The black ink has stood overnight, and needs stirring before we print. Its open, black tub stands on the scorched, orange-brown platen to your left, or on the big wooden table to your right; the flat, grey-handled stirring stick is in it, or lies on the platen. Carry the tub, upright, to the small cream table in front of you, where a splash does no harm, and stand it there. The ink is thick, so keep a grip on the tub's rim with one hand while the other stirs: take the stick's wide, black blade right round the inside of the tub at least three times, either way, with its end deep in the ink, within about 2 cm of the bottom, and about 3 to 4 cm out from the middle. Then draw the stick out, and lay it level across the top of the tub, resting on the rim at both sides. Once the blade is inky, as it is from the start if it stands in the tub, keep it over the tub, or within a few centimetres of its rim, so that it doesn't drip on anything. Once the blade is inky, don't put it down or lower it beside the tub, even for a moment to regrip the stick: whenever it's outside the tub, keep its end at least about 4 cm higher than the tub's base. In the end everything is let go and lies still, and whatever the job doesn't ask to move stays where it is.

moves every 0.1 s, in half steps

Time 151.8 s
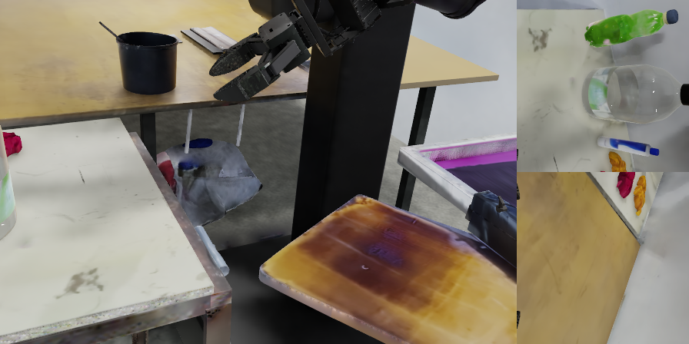C528 R385575644454560435417498556095e488555645 L478575446419557488485499599095e593536508

R526494492503492499500
R554488483507486497500
R593482474510476494500e572468527
R621480465513468494500e594454533
R637500470518466492500
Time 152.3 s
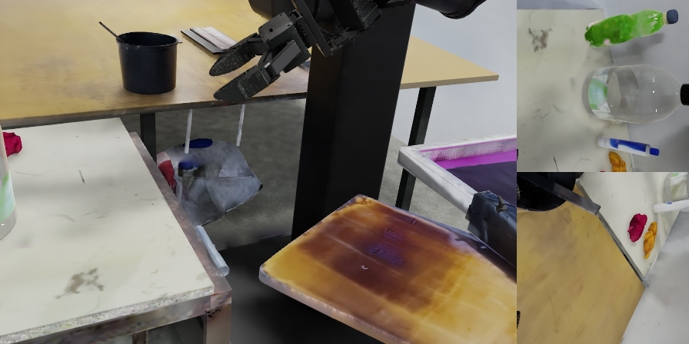C528 R402571638467565432409497541095e498551648 L478575446419557488485499599095e593536508

R636512467517466491500
R633530465514466492500e599452498
R630542466514468492500e600440497
R610544475512476488500
R581532478507482492500
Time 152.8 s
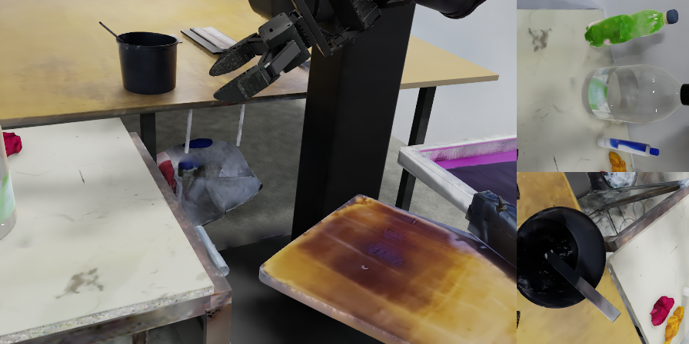C528 R435578629492576435401499511095e521540647 L478575446419557488485499599095e593536508

R542516488504490498500e532466505
R514506497e516472512
R508502502
hold
hold
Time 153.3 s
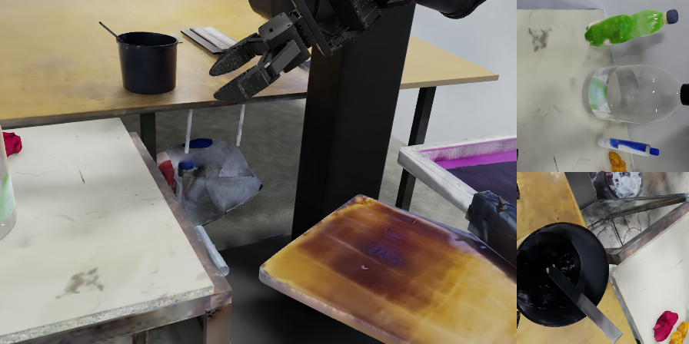C528 R438580628494576436400499508095e525536647 L478575446419557488485499599095e593536508

hold
R511516486500500500489
R521532473500500500489
R539556454499500497467e544468484
R550572439499500497472e552456482
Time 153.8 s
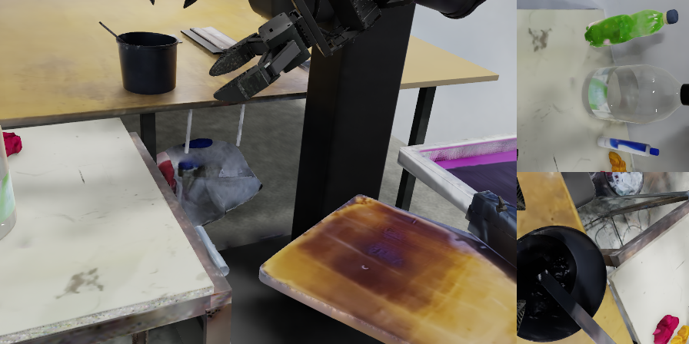C528 R442588621493576436400498509074e529534644 L478575446419557488485499599095e593536508

R554578437500498496467
R537572438498500496480
R514564441497500498484e506486506
R502562445498500499492e493484524
R509552461502498497493
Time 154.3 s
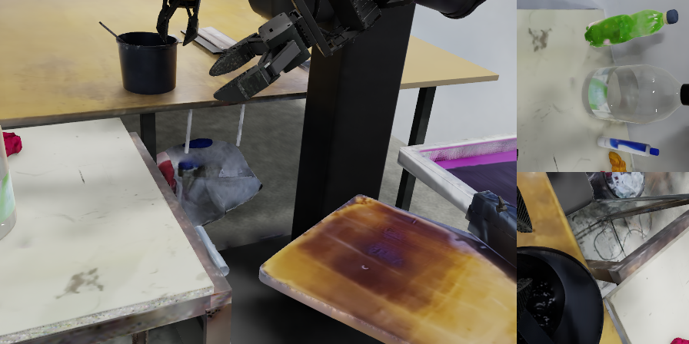C528 R447605607494576436400499508044e534530643 L478575446419557488485499599095e593536508

R507538469
R500518484498500499460e490490520
R499506495498500499460e491484523
R505504503502498497470
R503502502501500498489
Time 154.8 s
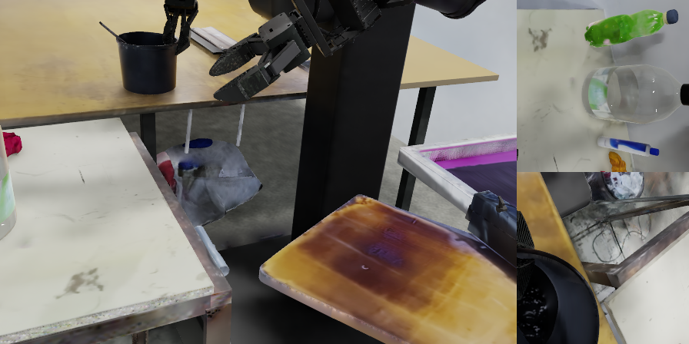C528 R447608604494576435400499508008e532530645 L478575446419557488485499599095e593536508

R503504502501500498494
R503504502501500498494
R503502502501500498494
R503502502
R502502504
R502502504
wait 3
R501496503500500507494
R501490503502500515494
R497470501503502527494e533442503
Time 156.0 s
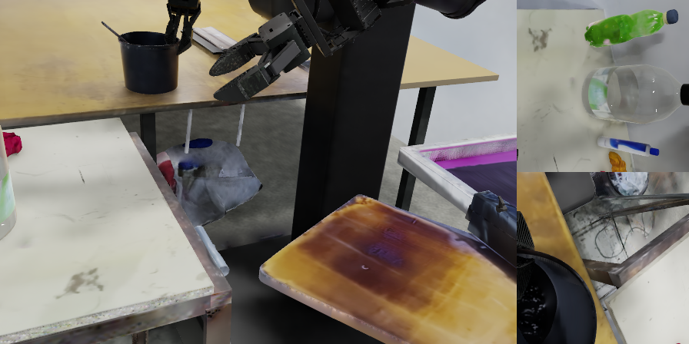C528 R448607605489577437401492508007e535527644 L478575446419557488485499599095e593536508

R494448499502502536494e539424505
R501430494501498529494
R495422492500498523493
R487444490498498515493e509456508
R487472490497498510493e497472517
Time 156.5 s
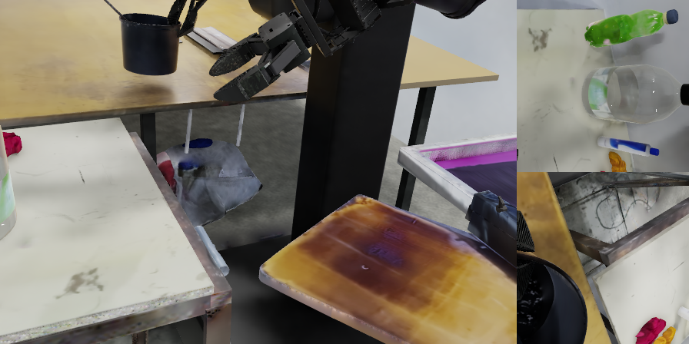C528 R448596606476575438403476508008e542513644 L478575446419557488485499599095e593536508

R494486490497498505493
R489486487497498505493
R488484486497498505493
R486482485496498507493
R487486490497500505493
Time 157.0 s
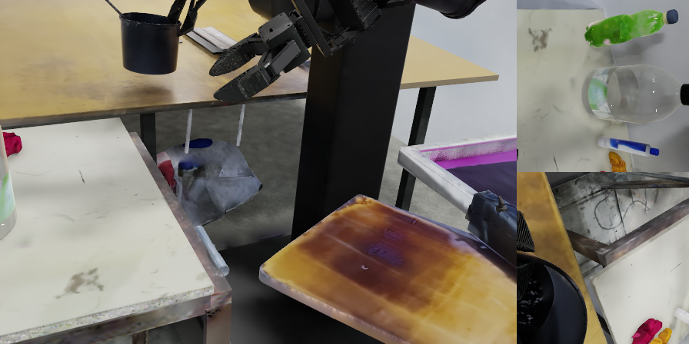C528 R448595604476574437404475508008e541512645 L478575446419557488485499599095e593536508

R493494496
R497496498
R497498498
hold
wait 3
R500500488500496500493
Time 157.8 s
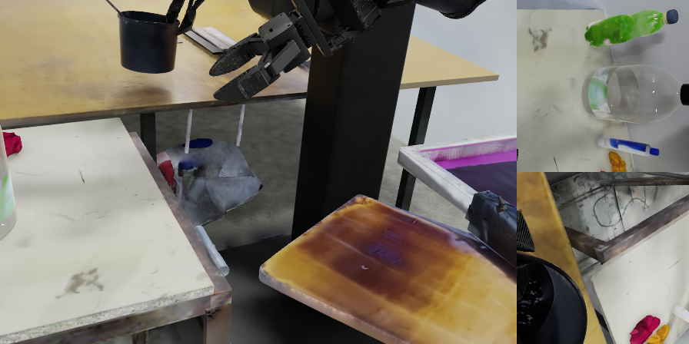C528 R447595604475574437404474508008e541512645 L478575446419557488485499599095e593536508

R500502477500492500493
R498506441500482500493e463492546 Le518474481
R498510413500478500493e447498562 Le524464475
R502508383500468500493 L505506499
R499510369498466499493
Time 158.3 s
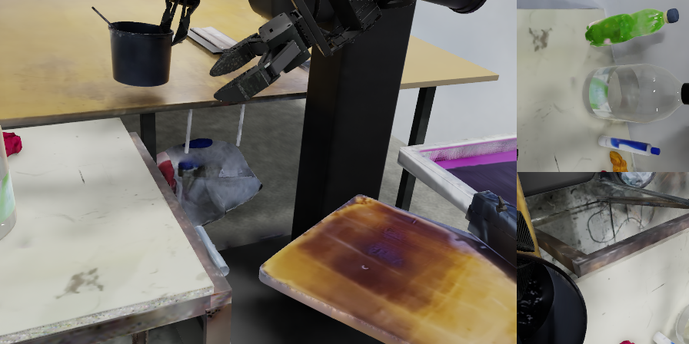C528 R446597589484575436403475494008e532514654 L479575446419557488485499599095e596533506

R488504360496466502493 Le520466475
R486504359496466502493 Le526456469
R485504361496466502493 L503504502
R483502360497466505493
R478504361497466505493 Le517464475
